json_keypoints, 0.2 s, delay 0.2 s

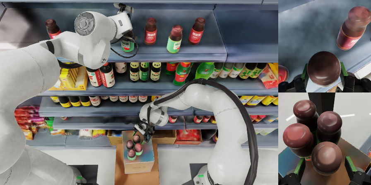R 308 7 -320, -51 49 -70, 69 72 0, 80. L 561 59 404, 63 -33 -71, -46 -89 1, 58. Camera -119 24 1025, 52 -2 -85, -1 -100 2
{"right": {"points": [369.5, -52.2, -236.4, 273.1, -28.8, -320.4, 342.6, 43.1, -320.5]}, "left": {"points": [485.6, 97.9, 488.7, 542.8, 23.8, 404.1, 578.7, 93.4, 403.6]}}

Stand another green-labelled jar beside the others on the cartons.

{"right": {"points": [376.6, -94.1, -212.9, 285.4, -59.2, -298.7, 364.2, 1.9, -299.6]}, "left": {"points": [478.4, 101.2, 504.6, 539.7, 35.3, 419.8, 567.3, 88.2, 419.6]}}
